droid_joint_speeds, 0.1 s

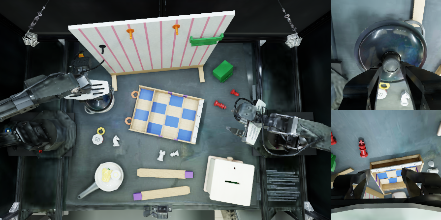R joints -16 -51 65 1 41 7, 55 -265 132, 15 54 -83, -92 37 8, 59. L joints 34 -12 38 3 64 -65, 147 260 100, 3 4 -100, 13 -99 -3, 24. Camera 15 -2 855, 11 -1 -99, 0 -100 1

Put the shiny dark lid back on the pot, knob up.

[0.00, 0.00, 0.00, 0.00, 0.00, 0.00, 0.00, -0.01, 0.05, 0.03, 0.00, -0.08, -0.01, 1.00]
